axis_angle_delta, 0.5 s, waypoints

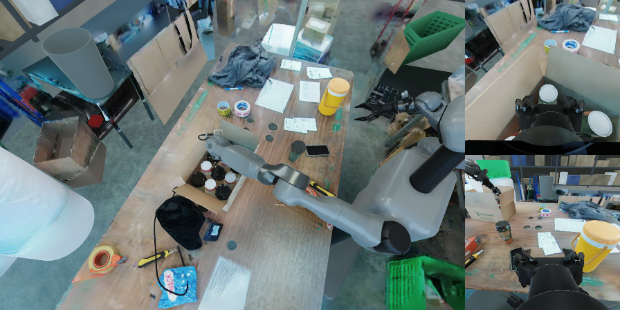R 302 -446 230, 76 31 -56, 40 -92 3, 89. L 775 168 163, 40 -43 -81, -73 -69 1, 89. Camera 295 640 1186, 33 -39 -86, -77 -64 0

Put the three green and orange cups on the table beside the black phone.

left position: 0.9 -1.2 -2.6; rotation: 0.85 0.53 -0.08 0.6; gripper: 7.2
